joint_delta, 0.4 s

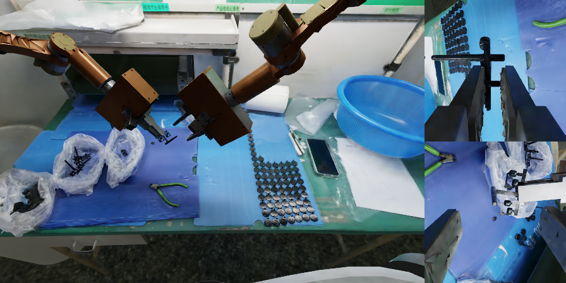R joints 49 79 -41 -108 35 7 28, 488 -11 223, 23 67 -70, 45 57 69, 43. L joints -31 58 39 -89 4 -52 1, 519 61 192, -38 -60 -70, 23 67 -70, 7. Base. Head -10 48. Camera 118 -9 582, 66 -13 -74, -17 -98 2

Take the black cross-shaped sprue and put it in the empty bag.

R500500500500500500500499 L484497519489524502421493 B500500500 E500500
